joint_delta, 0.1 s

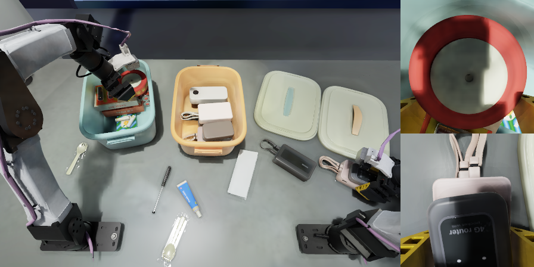R joints -53 90 42 -50 -19 -111, 162 -470 28, 19 28 -94, 83 -55 0, 72. L joints -1 121 101 -57 15 49, 458 293 102, 21 -26 -94, -78 -62 -1, 94. Camera -8 23 608, 49 1 -87, 1 -100 0

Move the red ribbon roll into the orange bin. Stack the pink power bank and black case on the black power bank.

R499455547415498500459 L499500497500506502499
